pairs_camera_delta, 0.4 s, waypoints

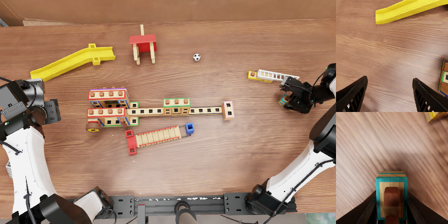R 471 -35 919, -21 18 96, 57 -77 28, 31. L -400 -10 752, -30 -18 94, 95 -16 27, 65. Camera 872, -1 -34 -94

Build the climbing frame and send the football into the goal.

R: position x=-35 y=-24 z=-63 rotation rx=+0.4 ry=-0.4 rz=-3.3 grip=-31 | L: position x=+0 y=+0 z=+0 rotation rx=-0.1 ry=+0.1 rz=+0.1 grip=+1
